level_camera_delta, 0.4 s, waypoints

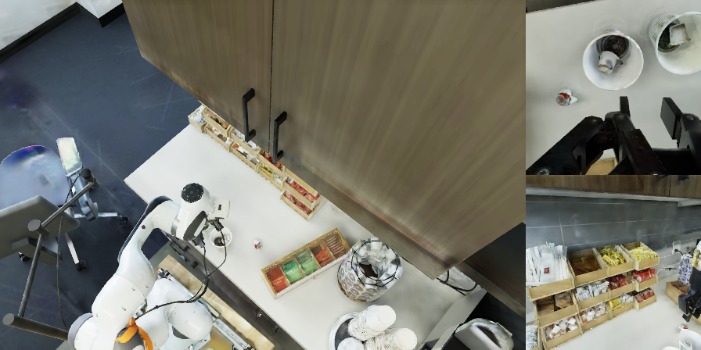R -180 1494 576, 9 99 11, -61 -3 79, 36. Camera 1722, 0 89 46, 100 0 0

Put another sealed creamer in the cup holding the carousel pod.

R506488505497496498499
